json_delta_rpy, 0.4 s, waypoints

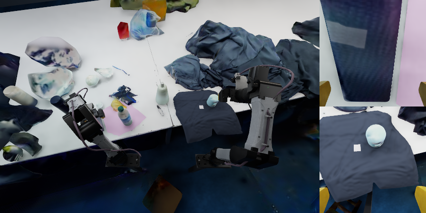R 274 -327 306, 46 2 -89, 0 -100 -2, 94. L 249 499 57, -2 -2 -100, 43 -90 1, 94. Camera -122 35 905, 49 2 -87, 1 -100 -2

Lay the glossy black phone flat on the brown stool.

{"left": {"position": {"x": -4.6, "y": 15.0, "z": -25.1}, "rotation": {"roll": 0.3, "pitch": 0.0, "yaw": 0.1}}}
